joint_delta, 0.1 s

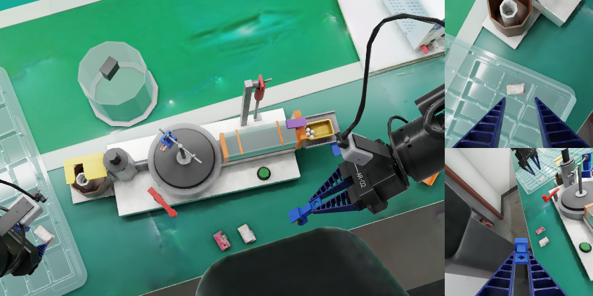R joints 2 -65 5 -113 -122 77 -145, 202 -161 206, -12 89 -44, 86 -13 -49, 19. L joints -11 84 -31 -108 84 47 126, 307 339 74, 19 -30 -94, -84 -54 0, 46. Camera 138 21 1119, 22 -7 -97, -29 -96 0

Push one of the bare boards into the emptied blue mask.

R503521482500512516509481 L546529506385453454425505
